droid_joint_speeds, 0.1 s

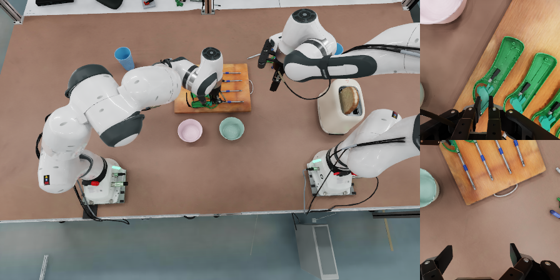R joints 54 -16 -18 -147 -5 131 -26, 338 -271 210, 0 0 -100, 92 -39 0, 88. L joints -87 37 31 -109 -28 138 -158, 344 1 52, -1 -1 -100, 88 48 -1, 16. Camera -230 25 1098, 33 0 -94, -4 -100 -1

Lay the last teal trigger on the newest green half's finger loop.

[-0.02, -0.10, 0.00, -0.07, -0.01, 0.03, 0.01, 0.00, -0.06, 0.02, 0.06, 0.00, -0.05, -0.02, 0.04, 1.00]
